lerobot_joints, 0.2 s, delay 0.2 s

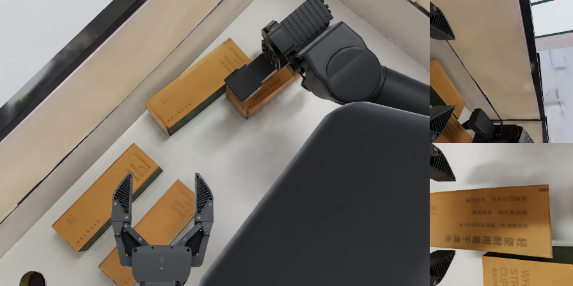R joints 20 -21 10 -127 92 28 103, 260 -304 36, 0 -21 -98, 99 -15 3, 94. L joints 53 30 -13 -146 -5 4 -15, 253 20 228, 69 -70 -19, -73 -68 -10, 90. Camera 148 27 856, 13 -14 -98, -73 -68 0
{"right_j1.pos": 19.9, "right_j2.pos": -21.5, "right_j3.pos": 10.1, "right_j4.pos": -126.5, "right_j5.pos": 91.8, "right_j6.pos": 27.6, "right_j7.pos": 103.5, "right_grip.pos": 87, "left_j1.pos": 52.6, "left_j2.pos": 30.1, "left_j3.pos": -13.4, "left_j4.pos": -145.9, "left_j5.pos": -4.9, "left_j6.pos": 4.2, "left_j7.pos": -14.8, "left_grip.pos": 83}

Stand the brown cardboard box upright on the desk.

{"right_j1.pos": 19.4, "right_j2.pos": -21.2, "right_j3.pos": 10.3, "right_j4.pos": -125.3, "right_j5.pos": 91.8, "right_j6.pos": 27.5, "right_j7.pos": 103.1, "right_grip.pos": 87, "left_j1.pos": 52.6, "left_j2.pos": 30.1, "left_j3.pos": -13.4, "left_j4.pos": -145.9, "left_j5.pos": -4.9, "left_j6.pos": 4.2, "left_j7.pos": -14.8, "left_grip.pos": 83}
